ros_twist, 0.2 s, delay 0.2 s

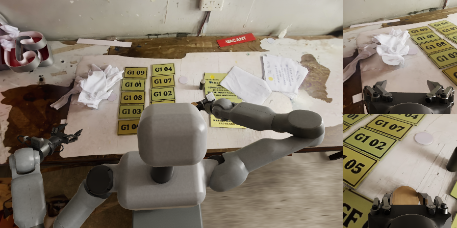R 471 -201 10, 51 33 -79, 54 -84 0, 57. L 301 451 134, 77 -30 -56, -38 -92 -3, 89. Camera -139 -24 1092, 46 -3 -89, -5 -100 1

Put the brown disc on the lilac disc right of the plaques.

right_twist: {linear: {x: 0.000, y: 0.005, z: 0.044}, angular: {x: -0.01, y: -0.02, z: 0.01}}
right_gripper: {position: 0.045}
left_twist: {linear: {x: 0.000, y: 0.000, z: 0.000}, angular: {x: 0.00, y: 0.00, z: 0.00}}
left_gripper: {position: 0.089}
